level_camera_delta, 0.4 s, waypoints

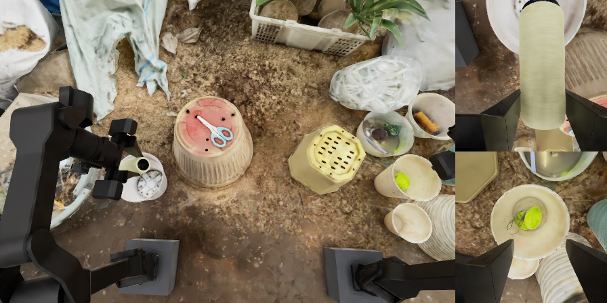R 581 575 157, 2 100 2, 96 -2 28, 53. L -225 554 146, 33 94 -3, 8 0 100, 37. Camera 824, 0 95 32, 100 0 0

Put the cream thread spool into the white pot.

R500500500500500500501 L479524504497484491463
